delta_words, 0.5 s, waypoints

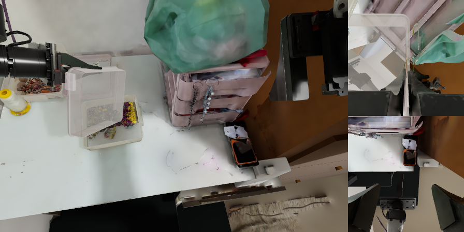R 220 245 189, -7 87 49, 99 -2 16, 87. L -144 356 299, 79 47 38, 9 -71 69, 3. Camera 564, 7 88 47, 100 -8 0

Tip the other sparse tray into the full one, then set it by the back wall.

R right 0 L left 16 down 9 near 3 tipnear 7 cw 3 tipright 14 close 3
